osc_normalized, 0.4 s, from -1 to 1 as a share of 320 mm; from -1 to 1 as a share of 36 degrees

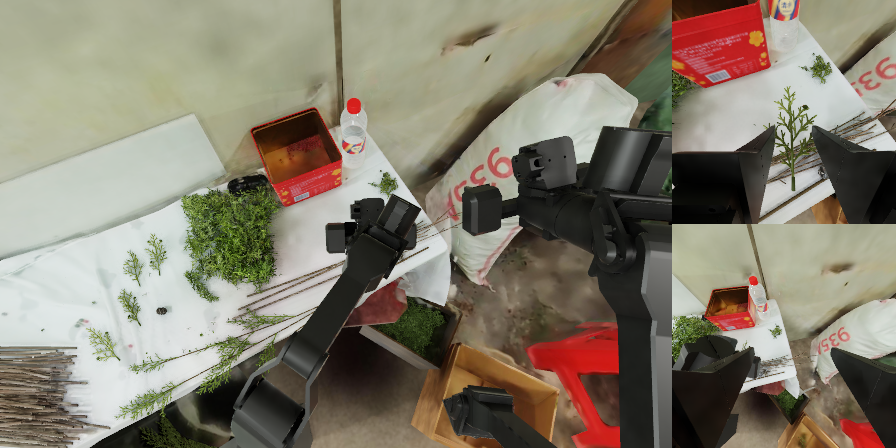R 330 -315 340, 74 -2 -67, -3 -100 0, 86. L 414 -152 95, 60 -14 -79, -23 -97 0, 39. Camera 149 -3 769, 40 -11 -91, -28 -96 0

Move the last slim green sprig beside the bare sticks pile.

[0.000, 0.000, 0.000, 0.000, 0.000, 0.000, -1.00, -0.036, 0.032, 0.050, 0.000, 0.000, 0.000, 0.19]
